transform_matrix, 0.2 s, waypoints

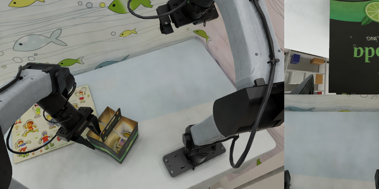R 273 -278 313, 47 -1 -88, -1 -100 1, 98. L 136 42 112, -53 -36 -77, 58 -81 -2, 38. Camera -120 11 709, 48 -22 -85, -41 -91 0
right matrix: 0.885 -0.010 0.466 0.273 -0.006 -1.000 -0.011 -0.278 0.466 0.007 -0.885 0.313; gripper: 0.098
left matrix: 0.618 0.583 -0.528 0.136 0.457 -0.812 -0.362 0.042 -0.640 -0.018 -0.768 0.112; gripper: 0.038

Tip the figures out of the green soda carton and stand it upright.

left matrix: 0.617 0.592 -0.519 0.136 0.459 -0.806 -0.375 0.042 -0.640 -0.007 -0.768 0.113; gripper: 0.000
